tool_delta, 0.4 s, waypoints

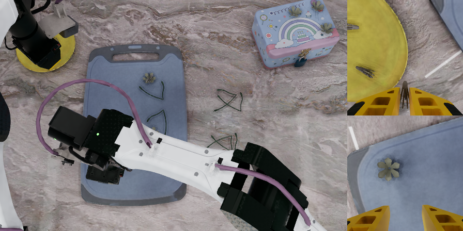R -151 805 205, -17 98 8, 20 -4 98, 32. L -309 811 456, 7 100 0, 73 -5 -68, 9. Camera 871, -2 93 36, 100 2 0

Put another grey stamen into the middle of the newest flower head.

R384559460512490439485 L439650478507506490496
